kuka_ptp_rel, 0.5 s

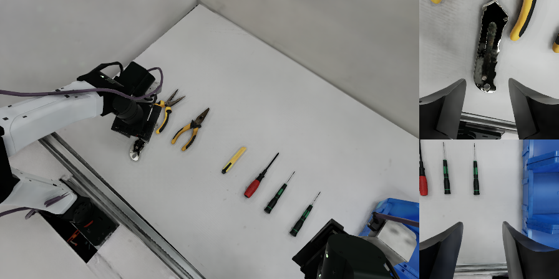R joints 32 71 74 -56 21 25, 277 -191 228, 67 -2 -74, -2 -100 1, 52. L joints 4 87 54 -48 -4 -16, 253 328 50, 16 8 -98, 36 -93 -2, 57. Camera 155 -24 759, 28 24 -93, 63 -77 -1

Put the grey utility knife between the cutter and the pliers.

R: PTP_REL {A1 0.00, A2 0.09, A3 0.00, A4 0.00, A5 0.00, A6 0.00}
R: GRIP(52.4)
L: PTP_REL {A1 0.12, A2 0.00, A3 0.04, A4 -0.14, A5 0.06, A6 0.21}
L: GRIP(56.1)
